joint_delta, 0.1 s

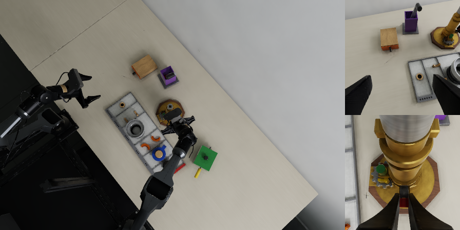R joints 22 132 -98 39 46 -80, 438 -18 63, 13 53 -84, 97 -23 0, 12. L joints 11 43 -31 -27 40 37, 228 284 228, 74 -15 -66, -20 -98 -1, 87. Camera 278 -204 1387, 12 16 -98, 79 -61 0

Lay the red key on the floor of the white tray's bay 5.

R495432572466482541494 L500500500500500500501
